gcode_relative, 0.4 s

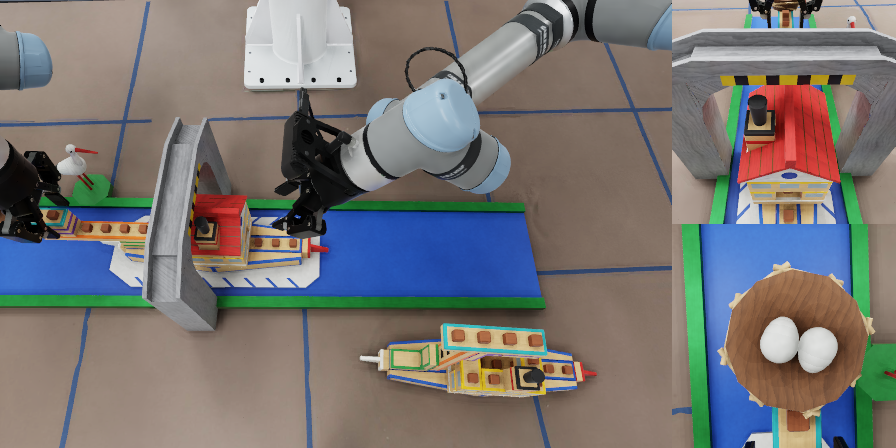R 504 -414 132, 0 1 -100, -100 8 0, 57. L 536 -43 192, -6 -63 -78, -100 9 0, 58. Camera 845 -9 791, -42 7 -91, 8 100 5

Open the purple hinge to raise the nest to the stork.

T1 G91 G1 X0.0 Y-0.5 Z-0.3 A0.0 B0.0 C0.0 S57.3
T2 G91 G1 X0.1 Y3.6 Z14.9 A0.0 B0.0 C0.0 S58.0
